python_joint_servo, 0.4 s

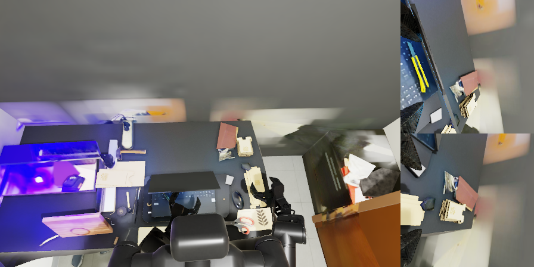R joints 31 -13 -22 -131 -7 39 31, 383 -329 219, 79 23 -56, 28 -96 0, 95. L joints 33 20 -27 -126 4 19 13, 330 38 188, 83 -34 -44, -37 -93 1, 95. Camera 57 -10 1467, 43 -1 -90, -3 -100 0
right.servo_j([0.547, -0.223, -0.382, -2.278, -0.118, 0.683, 0.542])
right.gripper.move(0.095)
left.servo_j([0.575, 0.353, -0.477, -2.202, 0.064, 0.334, 0.228])
left.gripper.move(0.095)

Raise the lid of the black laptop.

left.servo_j([0.290, 0.296, -0.416, -2.239, 0.163, 0.600, 0.175])
